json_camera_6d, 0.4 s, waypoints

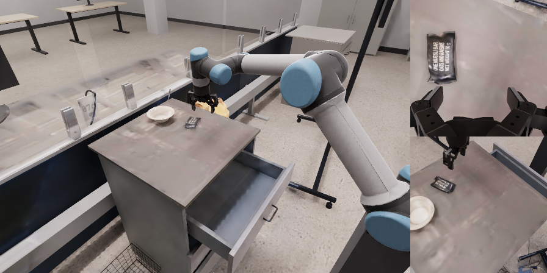R -9 -128 1181, 6 72 69, 95 16 -25, 85. Camera 1511, -2 -81 -59
{"arm": {"position": [-0.009, -0.128, 1.181], "rotation": [0.292, -0.676, 0.677, 0.954, 0.162, -0.250], "gripper": 0.085}}

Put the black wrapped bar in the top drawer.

{"arm": {"position": [-0.078, -0.088, 1.270], "rotation": [0.292, -0.673, 0.680, 0.954, 0.158, -0.253], "gripper": 0.085}}
